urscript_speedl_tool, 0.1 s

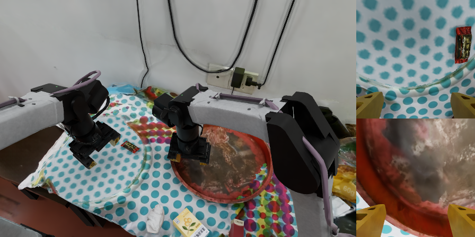R 35 600 368, 8 100 4, 98 -7 -19, 61. L -217 562 369, 8 99 13, 62 -15 77, 65. Camera 674, 0 75 66, 100 0 0

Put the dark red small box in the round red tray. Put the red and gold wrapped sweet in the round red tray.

speedl(in_tool([-0.102, 0.100, -0.011, 0.02, -0.02, 0.02]), a=5) # right
rq_move(89) # right
speedl(in_tool([0.007, 0.073, 0.020, 0.12, -0.06, -0.10]), a=5) # left
rq_move(81) # left
